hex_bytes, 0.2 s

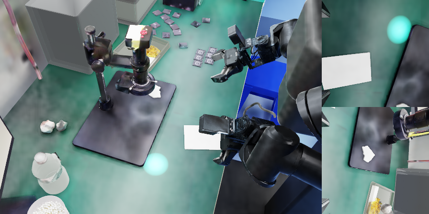R 188 763 789, -82 56 9, 12 1 99, 107. L 182 786 484, -33 89 32, 13 -30 95, 107. Camera 889, 1 78 63, 100 -1 0

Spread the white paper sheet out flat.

80080080080080080000079188C80E7E9772788000
